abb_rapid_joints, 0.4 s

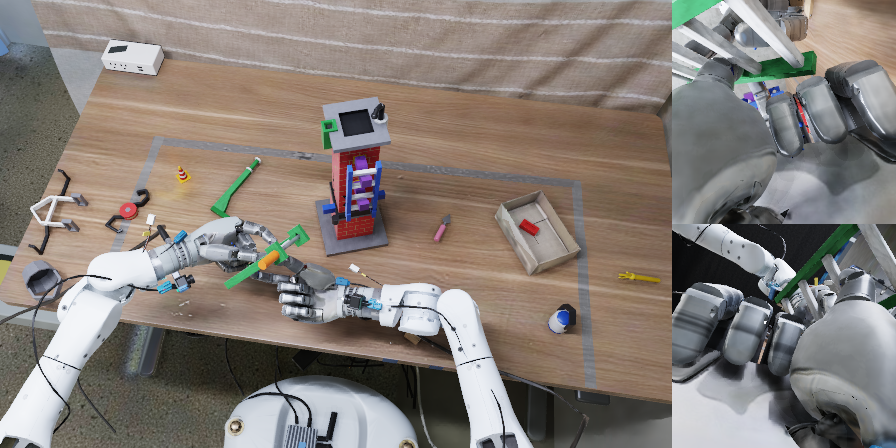R joints -45 -21 -20 -92 93 -69 8, 407 108 226, -11 73 67, 16 -65 74, 49, tips -54 -133 235, -51 -193 236, -20 -143 134, 1 -143 131, 21 -149 124. L joints 64 41 2 -108 -34 14 -43, 443 99 216, -36 -93 -5, 80 -28 -54, 6, tips -59 157 215, -60 171 215, -32 149 122, -11 151 120, 9 156 112. Camera 32 -62 1116, 47 6 -88, 12 -99 0
T_ROB_R: MoveAbsJ [-44.6,-21.3,-20.1,-91.7,92.8,-68.8,7.6], vmax, fine, tool0;
T_ROB_R: g_MoveTo 49.5;
T_ROB_R: Set_thumb [-54.4,-132.9,235.4];
T_ROB_R: Set_index [-51.1,-193.0,235.6];
T_ROB_R: Set_middle [-20.0,-142.6,134.5];
T_ROB_R: Set_ring [1.0,-143.4,131.3];
T_ROB_R: Set_little [20.7,-148.9,123.7];
T_ROB_L: MoveAbsJ [64.2,40.9,1.9,-107.9,-33.9,14.1,-42.7], vmax, fine, tool0;
T_ROB_L: g_MoveTo 5.8;
T_ROB_L: Set_thumb [-59.2,157.4,214.7];
T_ROB_L: Set_index [-59.9,171.0,215.5];
T_ROB_L: Set_middle [-31.6,148.8,122.2];
T_ROB_L: Set_ring [-10.8,150.9,119.9];
T_ROB_L: Set_little [9.0,156.3,112.5];

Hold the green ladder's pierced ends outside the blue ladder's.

T_ROB_R: MoveAbsJ [-41.8,-25.3,-26.0,-91.8,97.5,-63.7,7.3], vmax, fine, tool0;
T_ROB_R: g_MoveTo 11.5;
T_ROB_R: Set_thumb [-52.7,-136.3,235.0];
T_ROB_R: Set_index [-50.1,-189.9,235.4];
T_ROB_R: Set_middle [-20.0,-142.5,134.6];
T_ROB_L: MoveAbsJ [64.1,40.9,1.9,-107.9,-33.9,14.0,-42.7], vmax, fine, tool0;
T_ROB_L: g_MoveTo 0.0;
T_ROB_L: Set_thumb [-59.3,157.1,214.8];
T_ROB_L: Set_index [-59.8,170.8,215.4];
